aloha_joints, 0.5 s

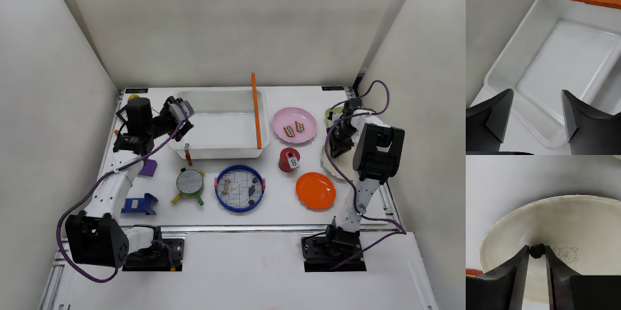R joints -13 118 83 -47 -5 -21, 374 -390 25, 16 4 -99, 14 -99 -2, 19. L joints -6 69 59 -13 36 40, 362 183 276, 68 -67 -31, -73 -55 -41, 57. Camera -201 36 959, 52 0 -85, -1 -100 0
[-0.108, 1.208, 1.026, -0.231, 0.624, 0.697, 0.66, -0.231, 2.062, 1.453, -0.822, -0.083, -0.359, 0.22]

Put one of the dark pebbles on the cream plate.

[-0.108, 1.208, 1.026, -0.231, 0.624, 0.697, 0.66, -0.251, 2.059, 1.457, -0.812, -0.072, -0.370, 0.00]
